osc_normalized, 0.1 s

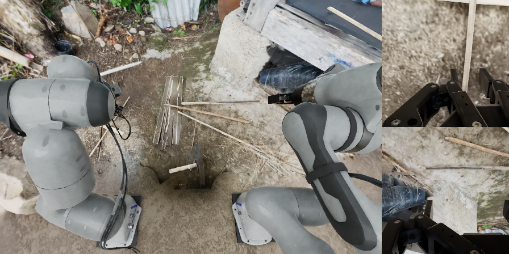R 349 -357 394, 49 0 -87, -1 100 -1, 88. L 528 418 19, 0 1 -100, 32 95 1, 33. Camera -6 -5 903, 44 -2 -90, -2 -100 2

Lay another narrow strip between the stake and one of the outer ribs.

[0.000, 0.000, 0.000, 0.000, 0.000, 0.000, -1.00, 0.001, -0.001, -0.008, 0.000, 0.000, 0.000, 0.27]
